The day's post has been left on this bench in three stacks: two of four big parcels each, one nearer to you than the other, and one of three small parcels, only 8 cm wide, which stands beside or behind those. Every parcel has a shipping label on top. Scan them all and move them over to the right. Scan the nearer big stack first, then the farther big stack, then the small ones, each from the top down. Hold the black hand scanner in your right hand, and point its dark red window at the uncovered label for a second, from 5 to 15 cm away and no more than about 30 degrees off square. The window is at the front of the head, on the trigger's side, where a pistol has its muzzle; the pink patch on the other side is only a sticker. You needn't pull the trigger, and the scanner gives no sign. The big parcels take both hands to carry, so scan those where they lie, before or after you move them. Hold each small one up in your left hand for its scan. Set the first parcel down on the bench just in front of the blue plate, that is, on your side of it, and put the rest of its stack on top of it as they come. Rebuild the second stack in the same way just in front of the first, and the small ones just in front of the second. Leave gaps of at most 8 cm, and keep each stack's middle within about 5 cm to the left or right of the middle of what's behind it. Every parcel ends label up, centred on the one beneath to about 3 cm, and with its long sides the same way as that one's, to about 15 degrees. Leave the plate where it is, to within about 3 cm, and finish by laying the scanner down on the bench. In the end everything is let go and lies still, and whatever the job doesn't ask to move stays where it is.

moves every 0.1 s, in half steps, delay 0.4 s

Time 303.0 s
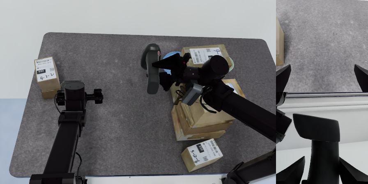C556 R521622351402483492517402506047 L462690371496556583600495508089

L437488512502486504500
L430488514502484504500
L447490509500488502500
L457490508500490502500
L461492507500492502500
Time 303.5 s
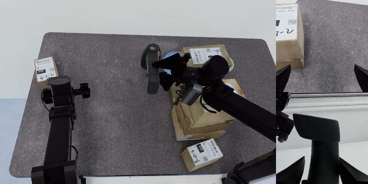C556 R521622351402483492517402506047 L446689374485556581598495522089

L466496503500494502500
L472496503500496502500
L480496504500498502500
L484496505500498502500
L484496503500498502500
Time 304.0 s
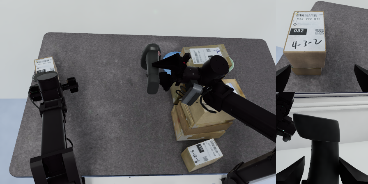C556 R521622351402483492517402506047 L434688376476556579595496532089

L484496503500496502500
L484494503
L486496503
L490496501
hold
